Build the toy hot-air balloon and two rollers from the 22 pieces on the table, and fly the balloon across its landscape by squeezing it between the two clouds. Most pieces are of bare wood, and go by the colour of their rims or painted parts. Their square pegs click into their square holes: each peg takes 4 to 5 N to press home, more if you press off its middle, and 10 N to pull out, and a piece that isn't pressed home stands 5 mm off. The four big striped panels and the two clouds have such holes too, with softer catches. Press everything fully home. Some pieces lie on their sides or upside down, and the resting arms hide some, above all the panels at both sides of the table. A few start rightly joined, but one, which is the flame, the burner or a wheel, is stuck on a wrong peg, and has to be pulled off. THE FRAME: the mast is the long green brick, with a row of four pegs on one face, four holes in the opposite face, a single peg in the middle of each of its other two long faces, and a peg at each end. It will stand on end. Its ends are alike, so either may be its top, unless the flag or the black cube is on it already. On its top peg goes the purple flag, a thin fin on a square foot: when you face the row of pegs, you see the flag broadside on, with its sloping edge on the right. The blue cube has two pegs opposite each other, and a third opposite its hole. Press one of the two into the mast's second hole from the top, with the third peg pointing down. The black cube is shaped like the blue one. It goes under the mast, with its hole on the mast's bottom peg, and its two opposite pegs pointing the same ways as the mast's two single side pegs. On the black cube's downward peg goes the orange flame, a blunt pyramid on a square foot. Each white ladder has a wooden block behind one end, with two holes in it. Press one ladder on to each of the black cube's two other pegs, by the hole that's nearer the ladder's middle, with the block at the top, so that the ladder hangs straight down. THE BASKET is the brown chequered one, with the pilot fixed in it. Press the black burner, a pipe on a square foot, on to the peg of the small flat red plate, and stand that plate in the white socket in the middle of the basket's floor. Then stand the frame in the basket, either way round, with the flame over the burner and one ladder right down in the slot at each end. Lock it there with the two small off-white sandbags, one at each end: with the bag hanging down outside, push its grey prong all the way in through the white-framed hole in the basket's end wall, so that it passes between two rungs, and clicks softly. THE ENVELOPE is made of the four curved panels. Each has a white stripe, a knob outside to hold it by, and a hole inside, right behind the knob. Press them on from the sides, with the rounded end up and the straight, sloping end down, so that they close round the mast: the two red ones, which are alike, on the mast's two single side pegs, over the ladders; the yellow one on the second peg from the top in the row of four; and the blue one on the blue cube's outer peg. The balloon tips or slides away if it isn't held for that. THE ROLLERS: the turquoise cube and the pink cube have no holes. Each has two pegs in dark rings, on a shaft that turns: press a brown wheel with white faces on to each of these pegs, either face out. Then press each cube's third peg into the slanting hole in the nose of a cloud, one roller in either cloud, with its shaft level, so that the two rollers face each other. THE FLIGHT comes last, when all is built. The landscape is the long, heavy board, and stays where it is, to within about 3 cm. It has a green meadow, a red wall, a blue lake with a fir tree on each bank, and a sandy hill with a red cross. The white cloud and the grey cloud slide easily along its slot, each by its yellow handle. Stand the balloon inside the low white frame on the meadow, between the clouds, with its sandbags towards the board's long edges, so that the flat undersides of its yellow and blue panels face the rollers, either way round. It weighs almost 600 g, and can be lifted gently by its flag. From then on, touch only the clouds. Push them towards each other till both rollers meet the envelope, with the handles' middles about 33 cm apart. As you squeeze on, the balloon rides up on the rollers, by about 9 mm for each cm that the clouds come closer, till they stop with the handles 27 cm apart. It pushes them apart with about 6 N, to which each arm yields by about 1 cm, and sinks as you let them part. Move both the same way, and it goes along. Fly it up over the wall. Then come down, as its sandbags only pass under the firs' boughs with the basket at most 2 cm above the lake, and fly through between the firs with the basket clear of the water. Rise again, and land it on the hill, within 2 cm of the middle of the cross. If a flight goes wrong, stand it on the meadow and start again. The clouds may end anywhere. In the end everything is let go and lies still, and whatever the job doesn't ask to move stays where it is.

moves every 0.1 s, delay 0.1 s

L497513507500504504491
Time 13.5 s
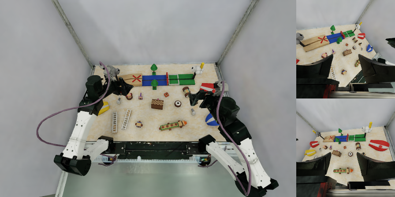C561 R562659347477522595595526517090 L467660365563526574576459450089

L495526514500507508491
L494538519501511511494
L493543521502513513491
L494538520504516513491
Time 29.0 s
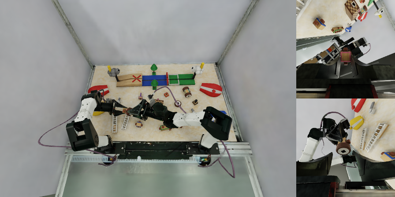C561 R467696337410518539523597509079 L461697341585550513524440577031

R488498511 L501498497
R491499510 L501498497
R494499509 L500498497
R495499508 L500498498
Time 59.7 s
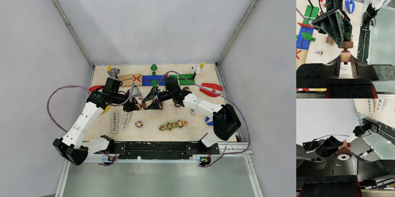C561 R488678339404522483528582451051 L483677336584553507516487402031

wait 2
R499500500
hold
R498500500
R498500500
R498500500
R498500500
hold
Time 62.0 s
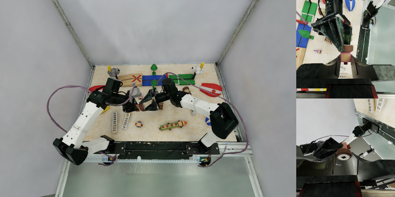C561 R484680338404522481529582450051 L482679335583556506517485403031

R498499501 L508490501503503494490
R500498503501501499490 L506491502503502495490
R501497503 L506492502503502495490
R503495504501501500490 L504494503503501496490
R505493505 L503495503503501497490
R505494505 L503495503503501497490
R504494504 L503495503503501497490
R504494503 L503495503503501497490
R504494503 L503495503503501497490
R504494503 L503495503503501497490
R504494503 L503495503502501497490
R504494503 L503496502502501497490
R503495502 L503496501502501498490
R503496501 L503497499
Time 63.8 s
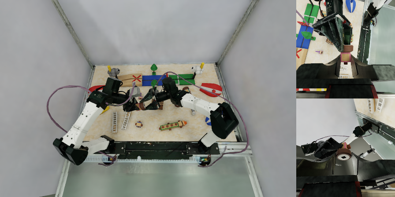C561 R485680339404523482529581450051 L483678336584554507517487402031

R502497499 L501499499
R501497499
R501497499
R501497499
R501498499
R501498499
R501498499
R501498499
R501498499
R501498499
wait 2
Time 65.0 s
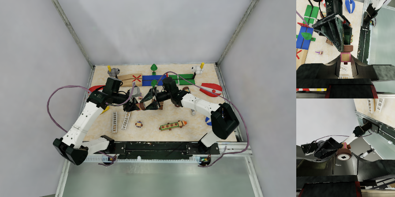C561 R485679339404523482529582450051 L483677336584553507516487402031

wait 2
L499500499499500500532
L499501499499500500532
L499501499499500500530
R499497501 L499503497
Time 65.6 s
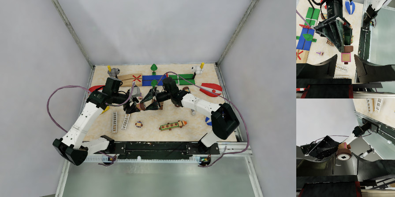C561 R486680338405524482530581450051 L484676336585552508515490402062

R499496501 L498505497497500502500
R498496501 L498507497496500502500
R498496501 L497507497496500502500
R499496501 L498507496496500502500
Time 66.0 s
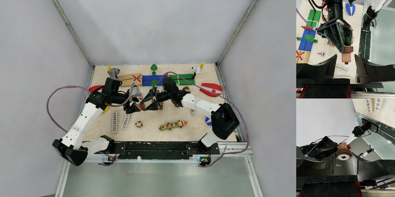C561 R486680338405524482530581449051 L484675336586551508515491402062

R499496501 L497507496496500503500
R499496501 L497507496496500503500
R499496501 L497508496495500503500
R498496501 L497508496495500503500
R499496501 L497508496495500503500
R499496501 L497508496495500503500
R499496501 L497508496495500503500
R498496501 L497508496495500503500
R499496501 L497507497496500502500
R499496501 L498506498497499502500
R499497501 L499503500
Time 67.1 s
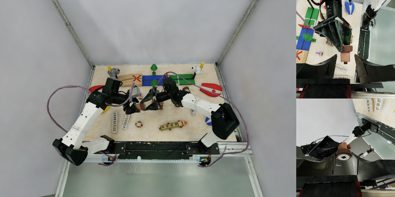C561 R485680338405524482530581450051 L484677335585553506515488402062

R499497501 L499502500
R499497501 L499502501
R499497501 L499502501
R499497501 L499502501
R499497501 L499502501
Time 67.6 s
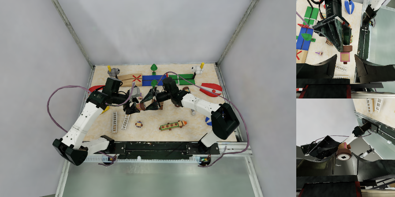C561 R485680339404523482529582450051 L484677335585553506515487402062

R499498500 L499502501
R499498500 L499502501
L499502501
L499502501
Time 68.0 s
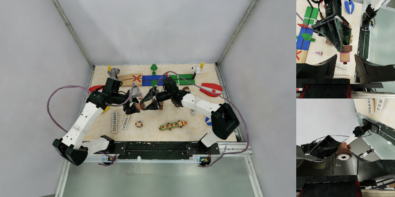C561 R485679339404523482529582451051 L484677335585553506515487402062

L499502501
R512506507501500494490 L492498500
R524512514502501487490 L485493500
R527514516502500485490 L484491499
R534522516502500481490 L483484497
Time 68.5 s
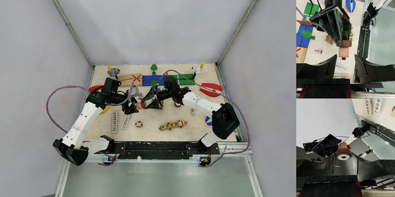C561 R489678343405528485532583453051 L480678336583555508520485403062

R537532511500498477490 L484479494503504498500
R532537506498498477490 L486481494502505498500
R536540507497498475490 L493486494502505498500
R539540506497498474490 L499491492501506498500
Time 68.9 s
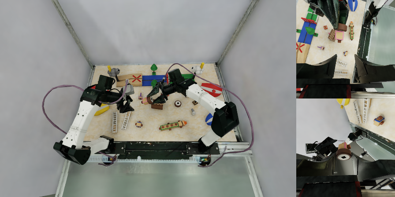C561 R498681349411544489544579457051 L475674337583555509520486403062

R534534504497497477490 L502493493501505498500
R538533507498498476490 L503492495502504497500
R540534505498497475490 L503491497503503497500
R536530503497497478490 L503490498503503497500
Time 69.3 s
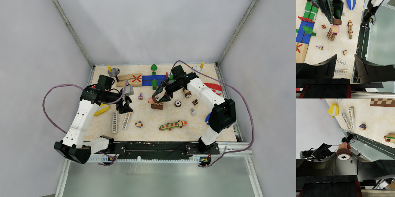C561 R508687354421560490558570459051 L474674335583556507518485403062

R540531505497498477490 L503490498503503497500
R542532505497498475490 L503490498503503497500
R537528503497498478490 L503490498503503497500
R539528505497498476490 L503490499503503497500
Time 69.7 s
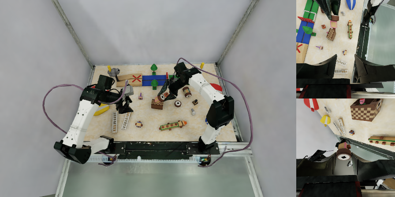C561 R518692360433574494570560460051 L474674335583556507518485403062

R542530506497498475490 L503491499503502497500
R537526504496498478490 L502494499502502497500
R541528505496498477490 L502494499502501498500
R544529505496498475490 L502494499502501498500
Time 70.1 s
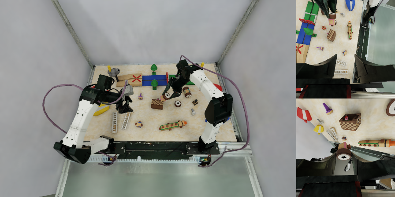C561 R527697365447585496579548461051 L475673335583555507517486402062

R539525503496498478490 L502495499
R542526505496498476490 L502495499
R545526505496499475490 L502495499
R540523503496499478490 L502495499
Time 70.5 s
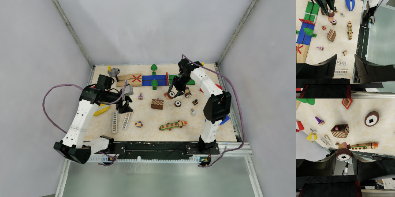C561 R536702370464593499586533462051 L475673335583555507517486402062

R542526504496499476490 L502495499
R544528504496499475490 L502495499
R539525503496498477490 L502495499
R532530499495499480490 L502495499
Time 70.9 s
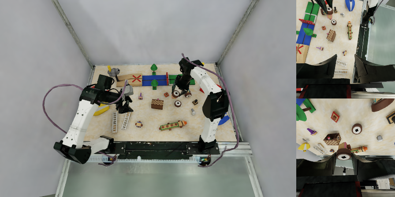C561 R546707374481598502590519462051 L475673335584555507517486402062

R525532496495499482490 L501496500
R519533494495499484490 L501497501
R516532491494499487490 L500498501
R514532488493499489490 L501498501
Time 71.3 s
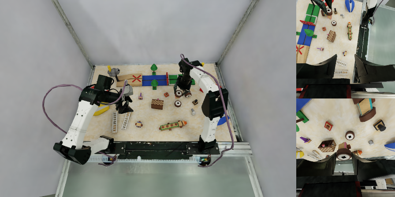C561 R550712377491600505592510461051 L475672335584554507516487402062

R510530487492499492490 L500498501
R509528487492499493490
R507526486492499494490 L500498501
R507526486492499494490
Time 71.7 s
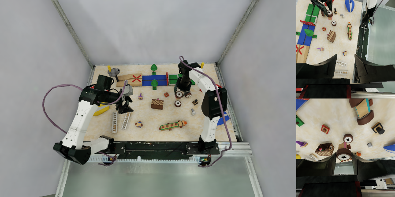C561 R551716377493600505592508461051 L475672335584554507516487402062

R507526485492499494490
R508526485492499494490
R508524484492499494490
R508521484492499494490
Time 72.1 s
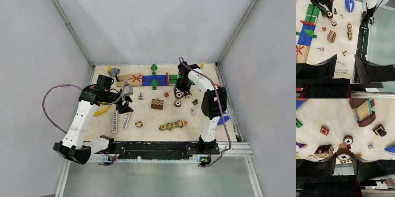C561 R551719377493600505592508461051 L475672335584554507516487402062

R507518484492499494490
R507516484491499494490
R508516483491499494490
R508516483491499494490
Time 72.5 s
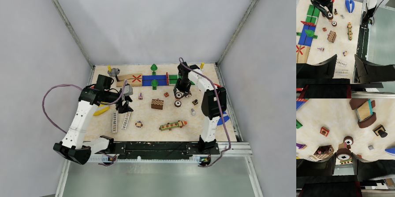C561 R551719378493600506592508461051 L475672335584553507516487402062

R508515483491499494490
R508515483491499494490
R508515483491499494490
R508515483491499494490
R508515483491499494490
R507514483491499495490
R505510486493499496490
R503504490496499498490
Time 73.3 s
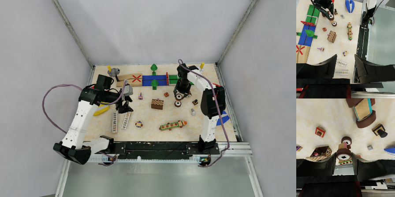C561 R552723375497600500592503461051 L475672335584553507516487402062

R502500494
R502499494
R501498495
R501498495
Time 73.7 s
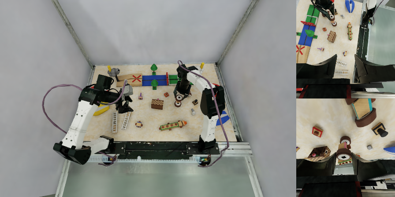C561 R552724375497600499592502461051 L475672335584553507516487402062

R501498495
R501498495
R501498495
R501498495
R501498495
R501498496
R501497497
R501497498
R501497499
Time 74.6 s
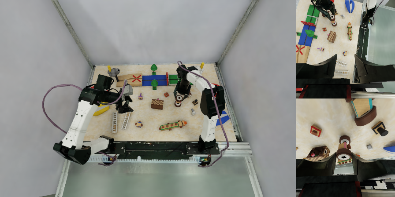C561 R553724374498600498592501461051 L475672335584553507516487402062

R501497499
R501497499
R501497499
R501497500
R501497500
R501497500
R501497500
R500497500
R501500499500498499490
R501502498500496499490
R501503498500496499490
R500504499
R500503501
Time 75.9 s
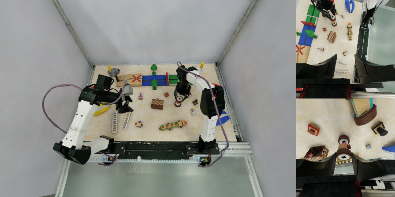C561 R553725373499600497593500464051 L475672335584553507516487402062

R500502503
R499502503
R499501504
R499501504
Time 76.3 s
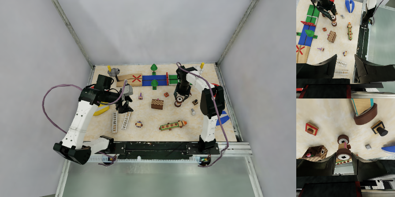C561 R553725372499600496594499465051 L475672335584553507516487402062

R499501504
R499501504
R499501504
R499500503
R499500503
R499500502
R499500502
R499500502
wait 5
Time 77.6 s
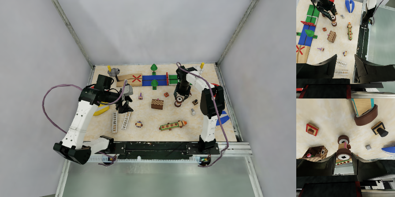C561 R553725373499600497594500465051 L475672335584553507516487402062

hold
hold
hold
hold
R500500501
R500501502
R500501502
R500502502
R500502502
R500502502
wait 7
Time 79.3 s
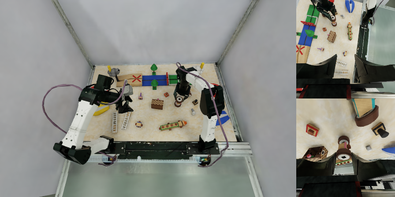C561 R553726373499600497594500465051 L475672335584553507516487402062

R501500501
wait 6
R500501500
R500502500
R500502500
R501503500
R500504500
R500504499
R500504499
R501503499
R501503498
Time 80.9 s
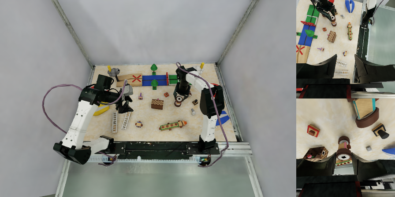C561 R553726374499600498594500465051 L475672335584553507516487402062

R501503498
R500503497
R500503497
R501503497
R501503497
R501503497
R501503497
R501503497
R501503497
R500503497
R501502497
R501501498
R501501498
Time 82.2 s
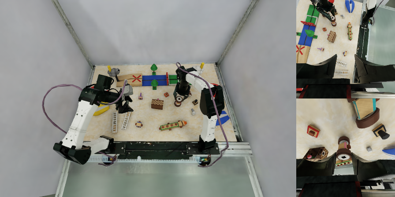C561 R553727374499600498594500465051 L475672335584553507516487402062

R500501498
R500501498
R500501498
R501501498
R501501498
R501501498
R500501498
R500501498
R501504498
R501507498
R501510498498500499490
R501511499
R502514498497500498490
R503516497497500498490
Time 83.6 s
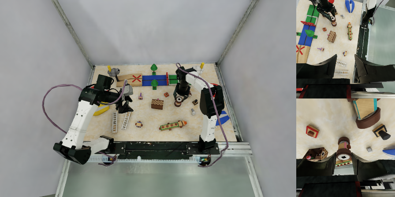C561 R553728373499600497594500465051 L475672335584553507516487402062

R503517496497500497490
R504517496496500497490
R504517496496500497490
R505517496496500497490
R503511497498500498490
R501506499499500499490
R500502500500500500490
R499499501501500501490
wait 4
R499487501 L509494503505505498505
R499475500 L518488507510509497505
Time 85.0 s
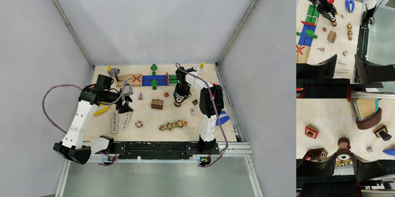C561 R553729373499600497594500465051 L475672335584553507516487402063

R499463500 L526482511515513495509
R498452502 L530477513518515494506
R497448502507496505490 L529476515520514493507
R498450498510491508490 L529475515520515493500
